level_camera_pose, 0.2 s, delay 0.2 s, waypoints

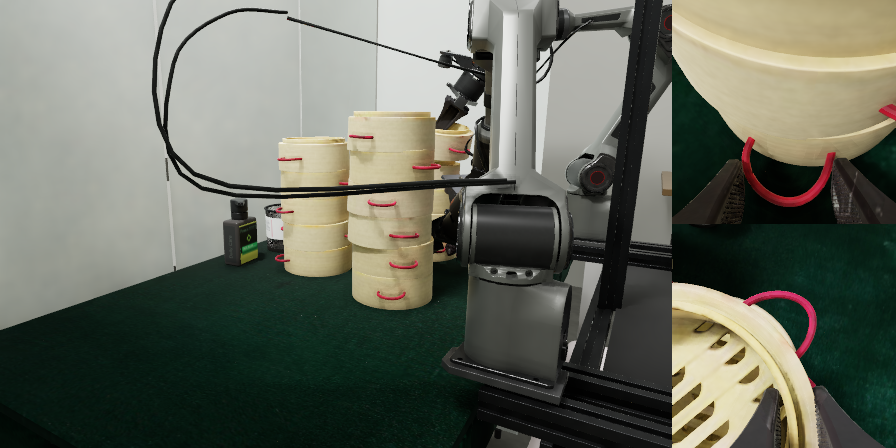R 219 26 1049, -52 81 26, 26 -14 96, 15. L 200 257 921, -23 69 69, 95 2 30, 41. Camera 289, 0 22 98, 100 0 0
R555507512448581526526486596015 L550564480477569569595502530041

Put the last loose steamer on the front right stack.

R551510514448581525527488595000 L550564480476569569595502531000
